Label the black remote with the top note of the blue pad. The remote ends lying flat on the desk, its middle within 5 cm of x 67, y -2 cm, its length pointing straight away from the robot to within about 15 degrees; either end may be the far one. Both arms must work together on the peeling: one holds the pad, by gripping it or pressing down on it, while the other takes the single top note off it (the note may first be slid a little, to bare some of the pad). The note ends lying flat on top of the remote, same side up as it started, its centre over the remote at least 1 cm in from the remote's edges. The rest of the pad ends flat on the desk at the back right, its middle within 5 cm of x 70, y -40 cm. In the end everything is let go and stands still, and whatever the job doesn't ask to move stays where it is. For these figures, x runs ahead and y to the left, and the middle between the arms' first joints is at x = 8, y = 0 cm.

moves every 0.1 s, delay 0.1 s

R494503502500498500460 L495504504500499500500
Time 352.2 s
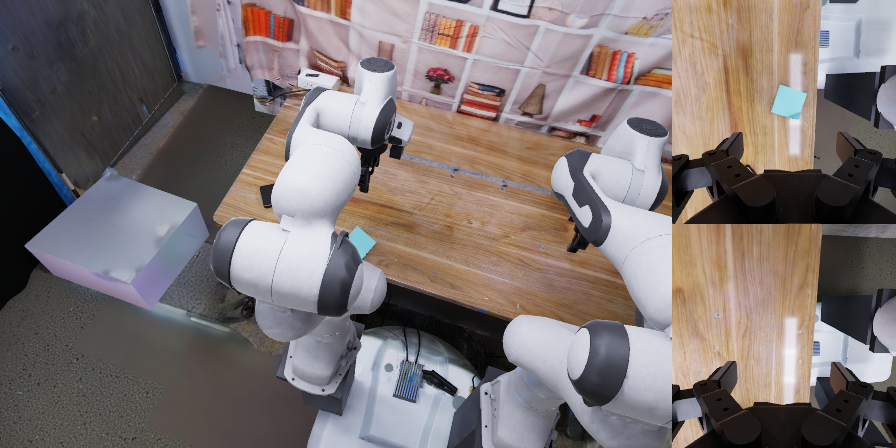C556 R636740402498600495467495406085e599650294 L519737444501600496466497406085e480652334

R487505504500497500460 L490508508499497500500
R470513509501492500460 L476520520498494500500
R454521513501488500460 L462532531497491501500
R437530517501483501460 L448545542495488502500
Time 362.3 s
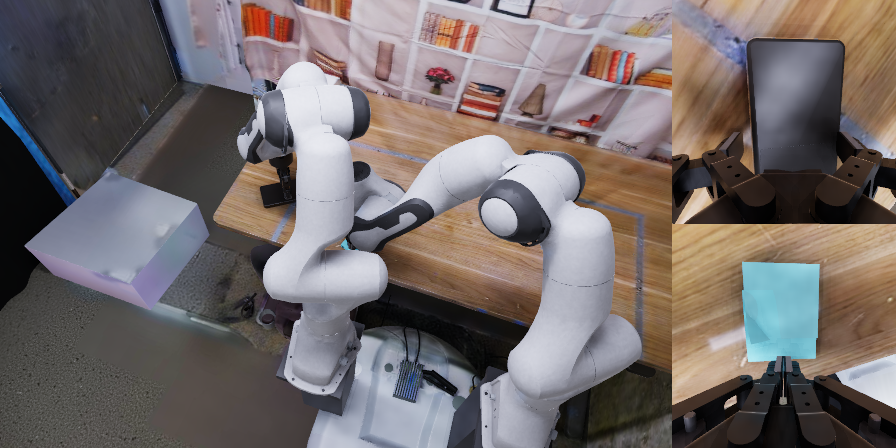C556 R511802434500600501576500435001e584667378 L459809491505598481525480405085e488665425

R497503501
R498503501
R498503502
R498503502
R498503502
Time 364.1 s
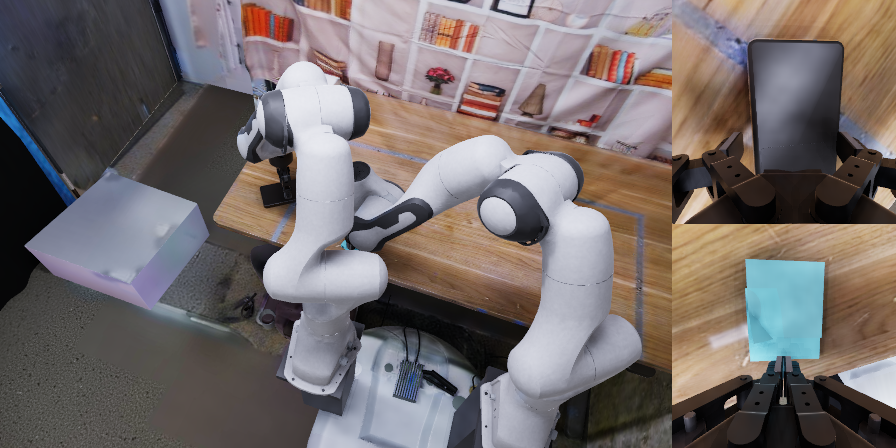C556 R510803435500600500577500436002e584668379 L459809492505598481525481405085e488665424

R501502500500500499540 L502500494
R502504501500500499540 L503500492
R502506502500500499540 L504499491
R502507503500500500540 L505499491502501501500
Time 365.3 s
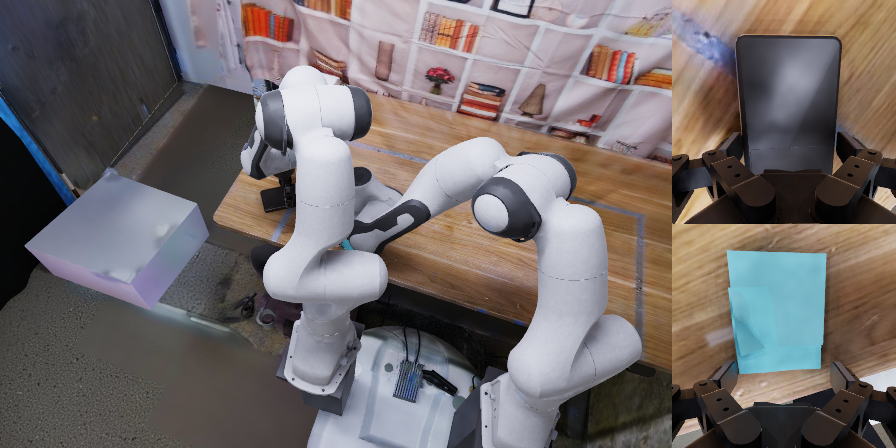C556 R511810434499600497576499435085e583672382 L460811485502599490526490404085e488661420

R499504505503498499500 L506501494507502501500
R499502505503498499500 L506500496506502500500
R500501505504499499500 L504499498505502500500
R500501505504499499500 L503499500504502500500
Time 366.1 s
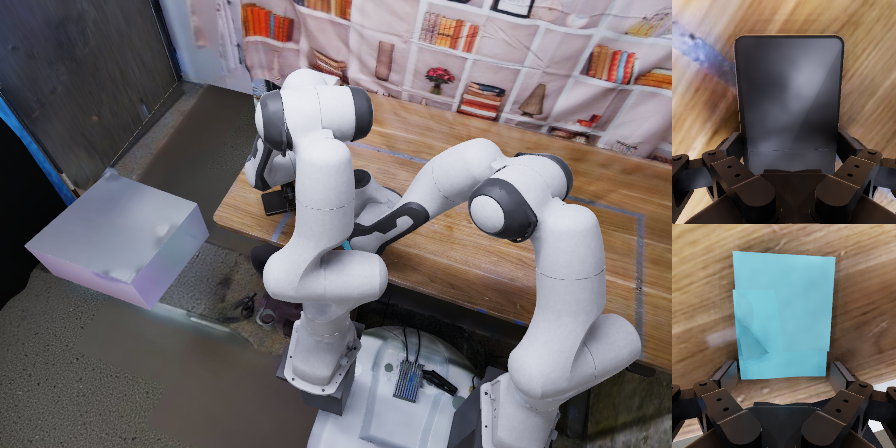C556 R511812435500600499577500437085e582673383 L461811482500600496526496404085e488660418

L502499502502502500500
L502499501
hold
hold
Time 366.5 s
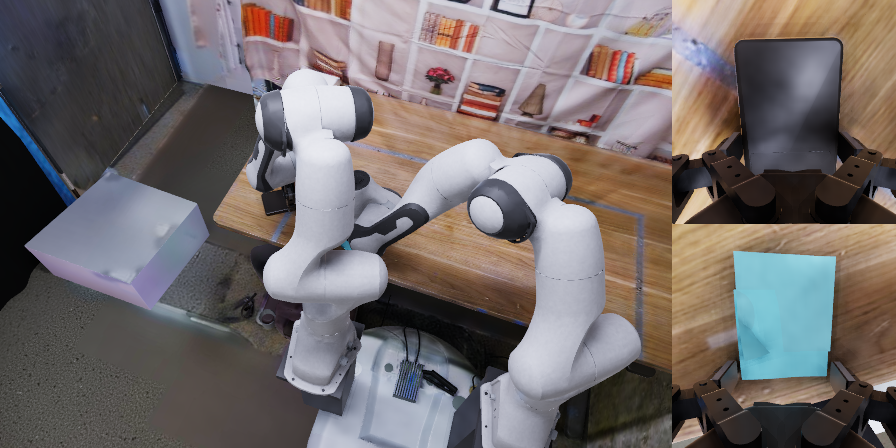C556 R511812435500600500577500436085e581673383 L461811483500600498525498403085e489660418

hold
hold
hold
R500499500500500500485 L500500500500500500480
R500499500500500500485 L500500500500500500480
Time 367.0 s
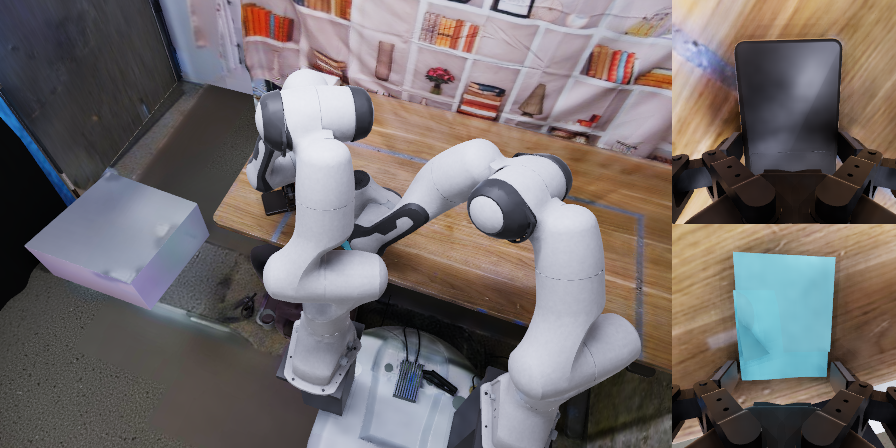C556 R511812435500600500577500436084e581673383 L462811483500600498525498403085e489659418

R500499500500500500487 L500500500500500500481
L500502499500499500483
R501495499 L500502500501499500483
R501490499 L499501501501499500483
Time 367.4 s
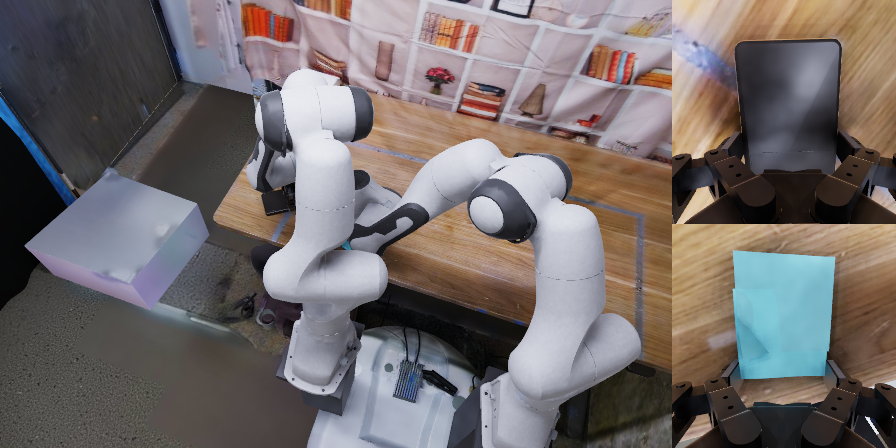C556 R511812436500600500577500436073e581673382 L462811483500600498525498403082e489659418

R510482500499498500500
R519474502499496500500
R540471504499490499500 L502496501
R560471503499485499500 L504492501
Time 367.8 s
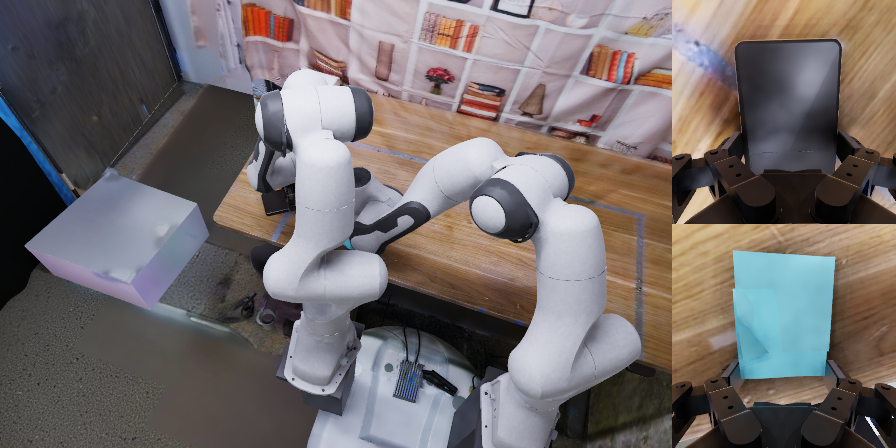C556 R512809438499600501578501437073e583671382 L462811483500600499526499403082e489659417

R576475501498481499500 L512482501501499500490
R584477499498480499500 L520473500501498500490
R584479497498479500500 L538471499501494500490
R581480496498479500500 L552472496499490500490
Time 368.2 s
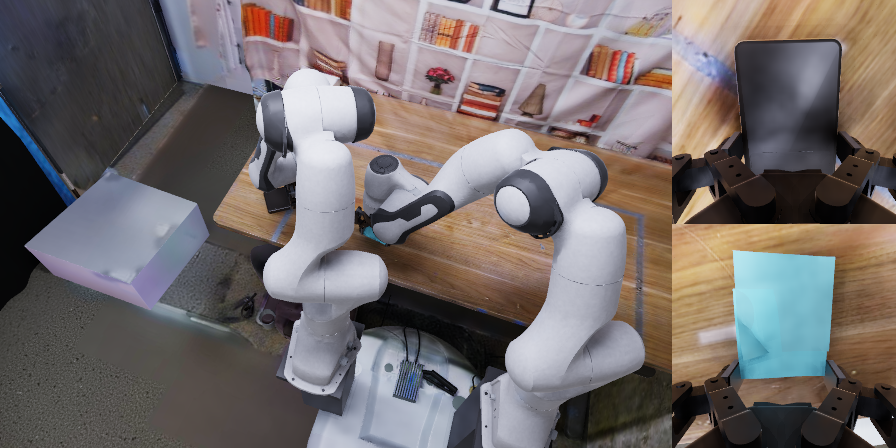C556 R531804443501600501587500451073e593665380 L465808484500600501526501403082e490658416

R577480495498479501500 L567480494498486501490
R575481496499479501500 L575486493497484501490
R574481496499479501500 L578492493497483502490
R574481497499479501500 L577494493497483502490
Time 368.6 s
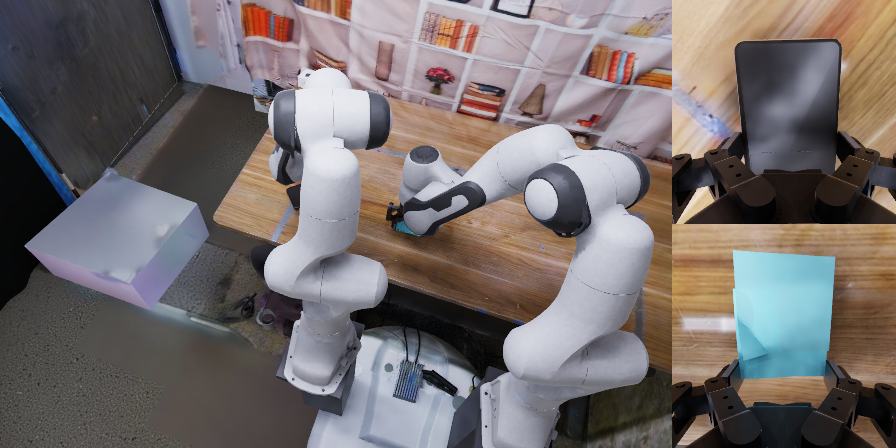C556 R555800446501600501595499470073e604659375 L486803485502600502539501408082e497654410

R574481497499479501500 L574495494498483502490
R573481497499479502500 L573494495498482502490
R573482497499479502500 L572494497498482502490
R572482497499479501500 L574494500498482502490
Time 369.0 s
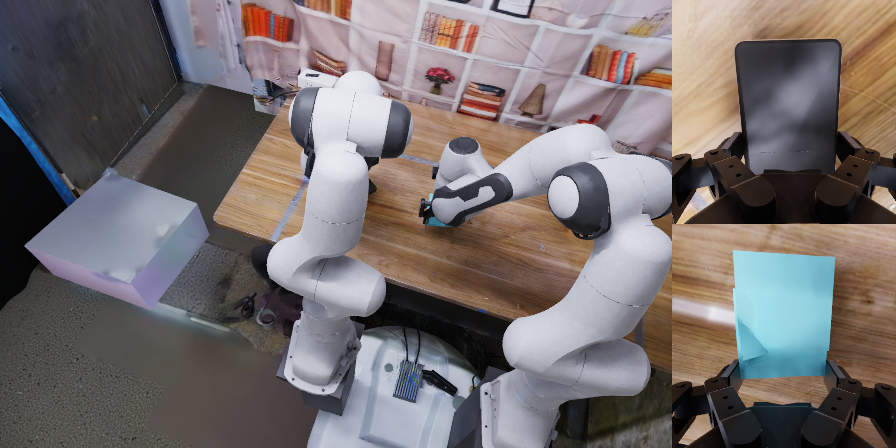C556 R578796449501600500600499491073e612656370 L511803483502600501554500416082e505654408

R572483498499479501500 L575494503498482503490
R571483498499479501500 L576495505498482503490
R570483497499479501500 L576498507498482503490
R570483496498479500500 L576502509498482504490
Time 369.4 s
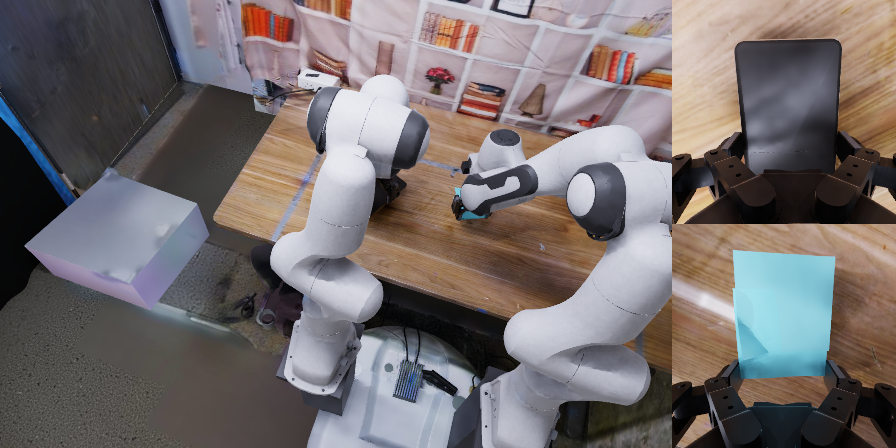C556 R601792453500600502599500512073e619653365 L536801481504600501569499427082e513654405

R569483497497479500500 L575505510498482504490
R568482499497479500500 L576507511498482505490
R568482502497479501500 L577508512498482505490
R568482504498479502500 L578508512498482505490
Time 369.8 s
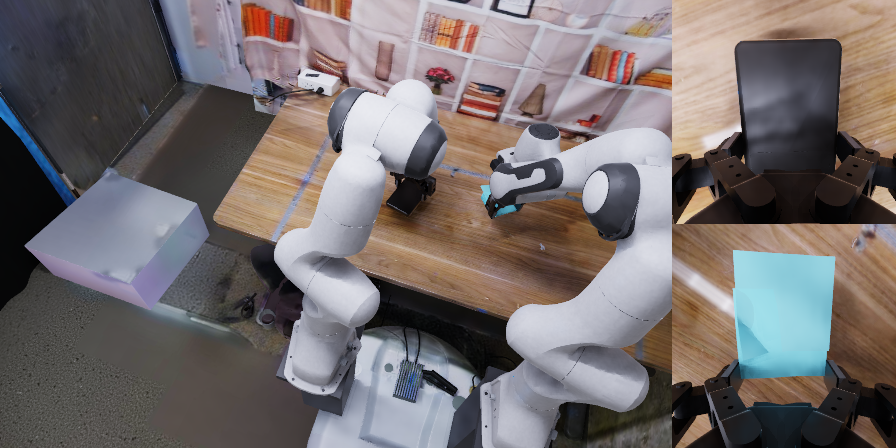C556 R624789454502600502595498532073e624653362 L560799481504600501581497441082e522657404

R565484504498475502500 L579508513499482505490
R560486504498472502500 L579508513499482505490
R549489504497464503500 L573510513499483505490
R540493504497458503500 L567513513500485504490
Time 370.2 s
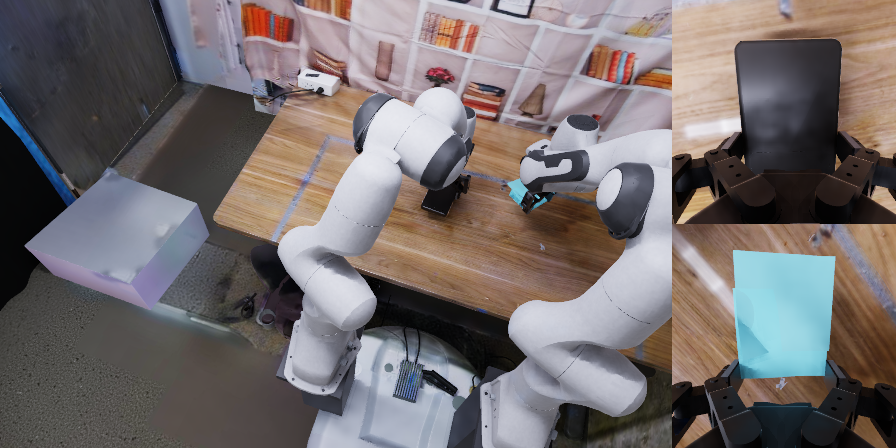C556 R645783456503600502584496555073e630653360 L584799481504600500589497455082e532663405

R533496505497455503500 L553519513500489504490
R529497506497454504500 L541524513500493504490
R521499505497462504500 L530527512499495504490
R515500504497470503500 L524527511499496504490
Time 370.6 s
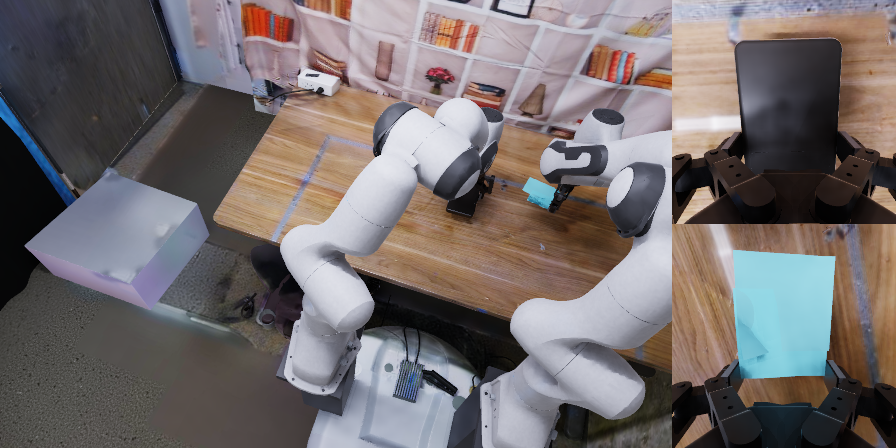C556 R658780457502600502553497585073e634654360 L600803482503600501593498463082e541670407

R507502503498482503500 L517523509499497503490
R500503502498489503500 L513519508499497503490
R497503500498493502500 L509513506499497503490
R496502499498495502500 L506509506499497502490
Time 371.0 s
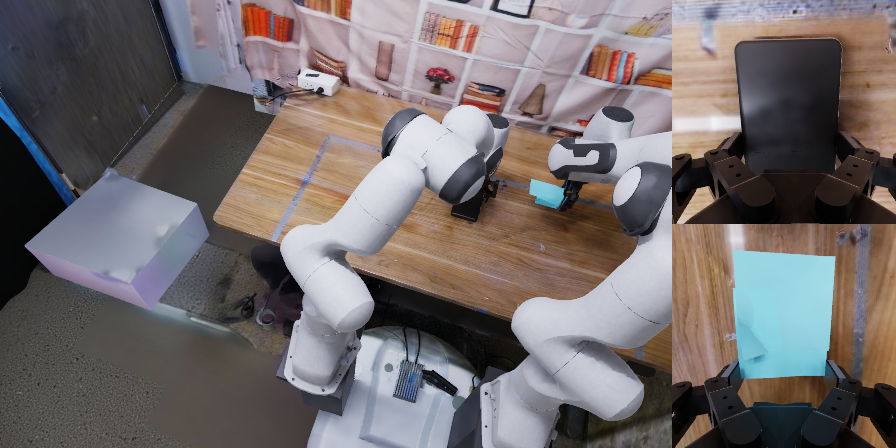C556 R661780459502600502538498592073e636655360 L605809482502600500593498463082e545676409

R497502499498496502500 L504506506500497502490
R497502498498497502500 L504504505500497502490
R499502499498497502500 L503504505500497502490
L503504505500497502490
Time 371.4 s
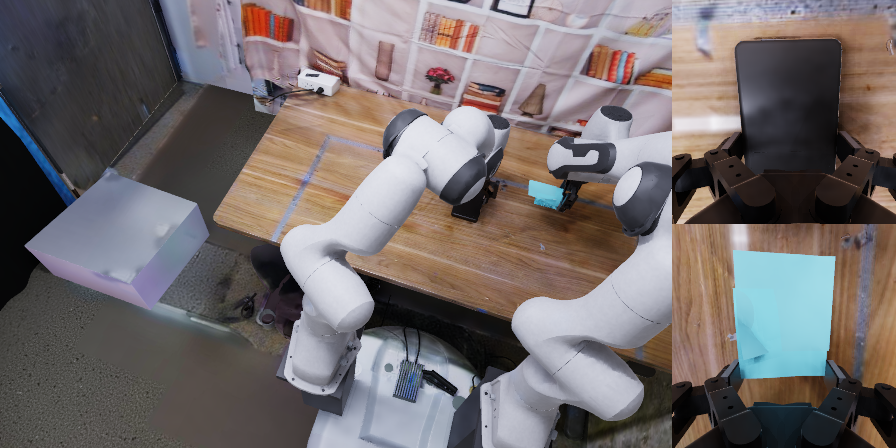C556 R660780458501600501535499594073e637655360 L605810483502600500593499463082e546677409

L503504505500497502490
L503504505500497502490
L502504504
L500504504
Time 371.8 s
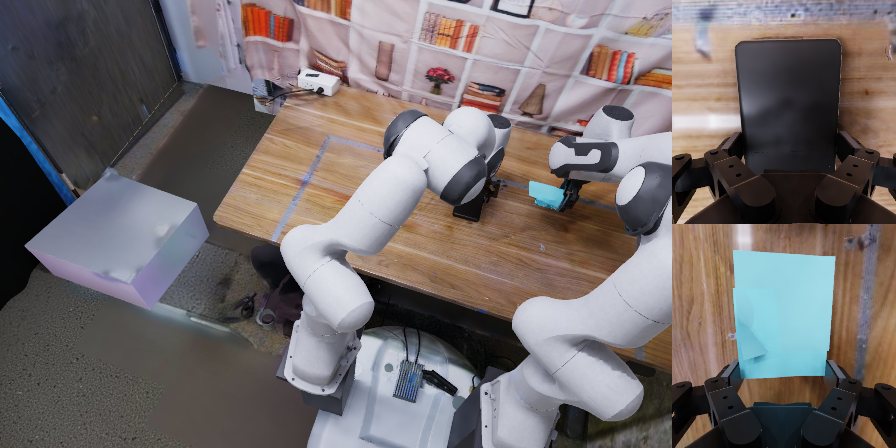C556 R661781459500600500534500594073e638656360 L606810483501600500594499466082e546678409

R498499499 L498504502
R499499499 L496504501
L496504501
L496504501
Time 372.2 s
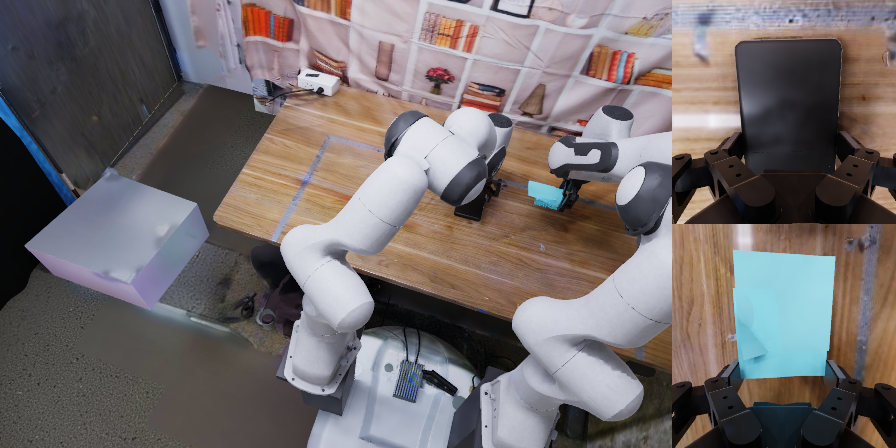C556 R660781459500600500533500594073e638656361 L607810484501600500594499467082e546679410

L496504501
L496504500
L496504500
L496504500
L496504500
L496504501
L496504501
L496504500
L496504500
L496504501
L496504500
L496504500
L496504500
L496504500500501501514
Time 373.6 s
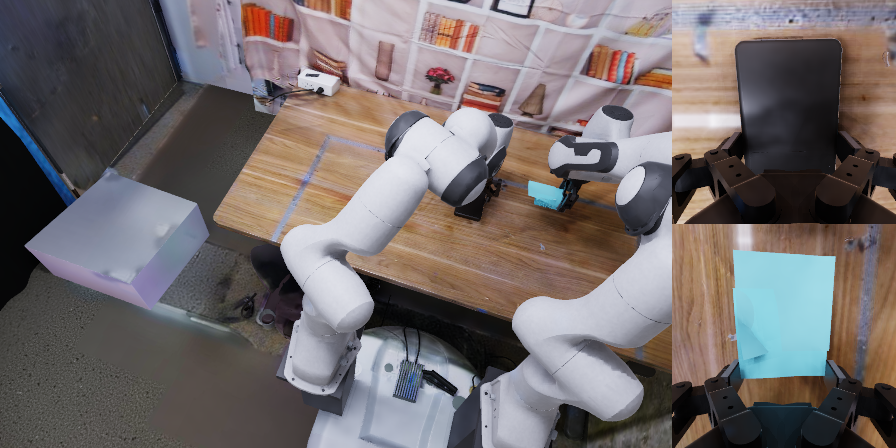C556 R660781459500600500533500594073e638656361 L607810484501600500594499467082e547679410

L496504500
L496504501
L496504501
hold
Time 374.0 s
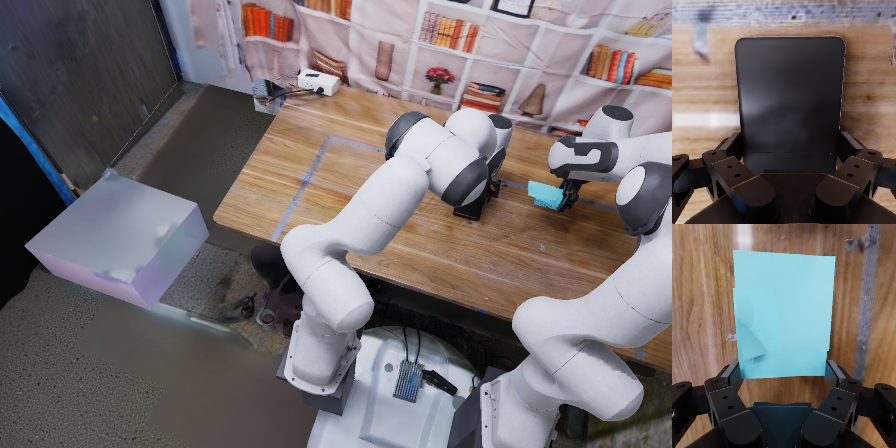C556 R660781459500600500533500594073e638656361 L606812484500600500594500467085e547679410

L501495502
L501495501
L501495501
L500496500
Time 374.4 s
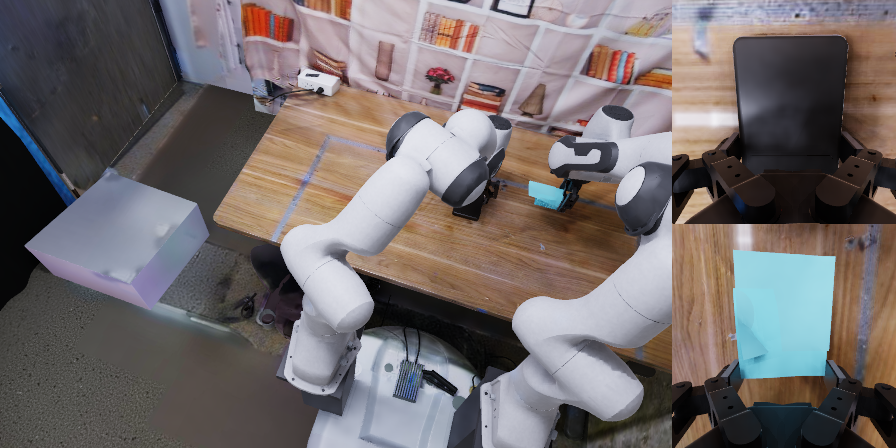C556 R661781458500600500533500594073e638656360 L606812484500600500594500467085e547680410

L500496500
L500496500
L500496500
L500491499
L499485499
L501476497499500497500
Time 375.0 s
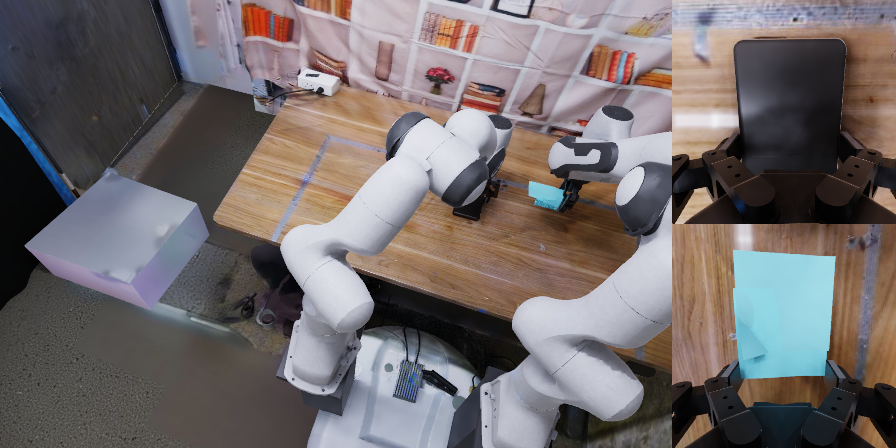C556 R661781458500600500533500594073e638655360 L606812485500600500594500466085e547679410

L502469495497500494500
L507467490493500485500
L511469484489500476500
L514472479485500468500
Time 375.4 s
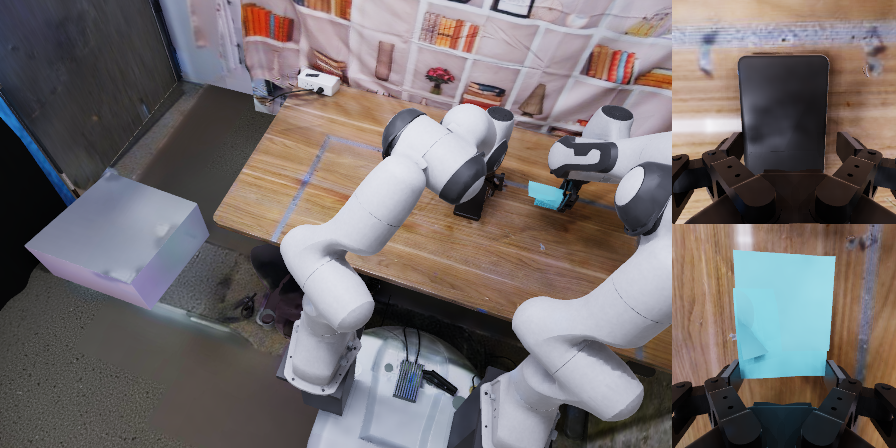C556 R660781458500600500534500594073e638655360 L610804485507600499593493465085e544676410

L513475478485499464500
L514476479486498463500
L515477479486498463500
L517477478487498463500
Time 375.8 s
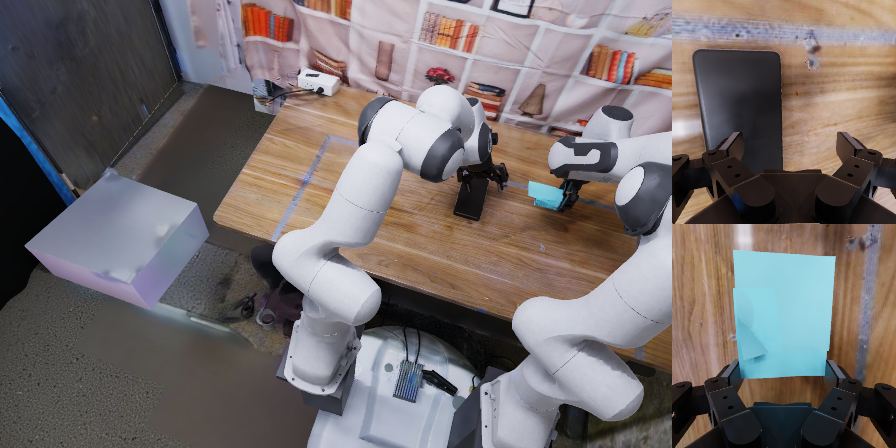C556 R660781458500600500534500594073e638655360 L616797482541590484584456468085e532672417

L519476478487498463500
L521476478486498463500
L522477480485498463500
L523479482485498463500
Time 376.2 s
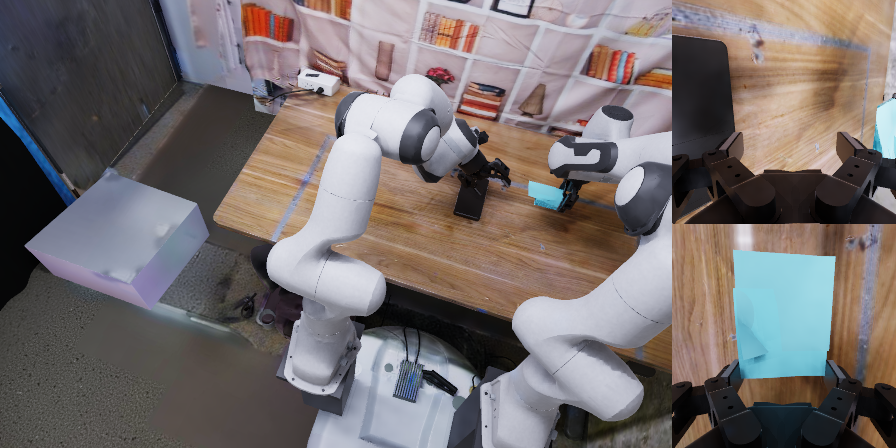C556 R660781458500600500534500594073e638655360 L621790476571566474561425476085e522672424

L524481484485498463500
L525481486485498462500
L527480489484497461500
L530481493486497466500
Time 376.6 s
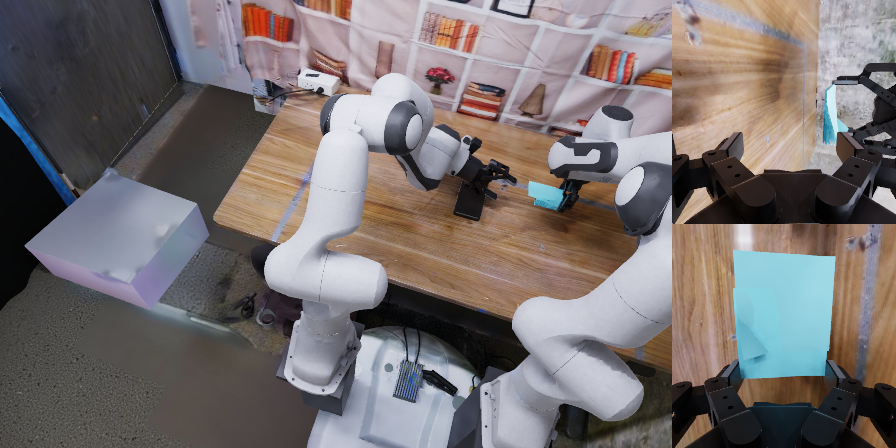C556 R660781458500600500534500594073e638655360 L627784470588533465530406488085e515678432

L532484497488496470500
L533488499492495479500
L534491499494495486500
L529492500496496492500
